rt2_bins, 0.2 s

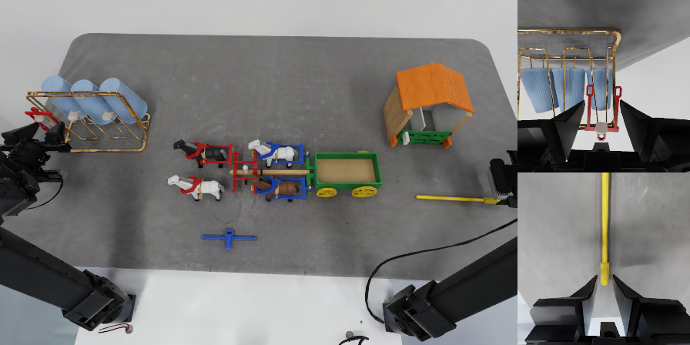R 275 -585 31, 1 -2 -100, 100 -4 1, 26. L 410 537 108, 96 3 -27, -3 100 0, 60. Camera 3 -16 717, 43 3 -90, 3 -100 -2

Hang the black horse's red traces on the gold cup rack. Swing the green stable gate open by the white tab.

0 136 141 135 135 121 101 184 116 128 131 128 128 127 89
